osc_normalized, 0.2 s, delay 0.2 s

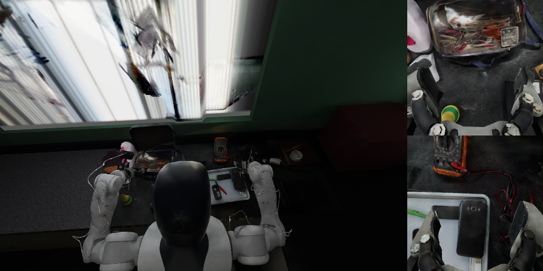R 479 -328 177, 73 15 -66, 16 -99 -5, 97. L 449 307 215, 72 -22 -66, -26 -96 4, 101. Camera -126 -67 1145, 65 -3 -76, -6 -100 -1

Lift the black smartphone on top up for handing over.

[0.039, 0.037, -0.081, -0.039, 0.287, -0.053, -0.57, -0.027, -0.067, 0.042, 0.085, 0.281, 0.004, -0.66]
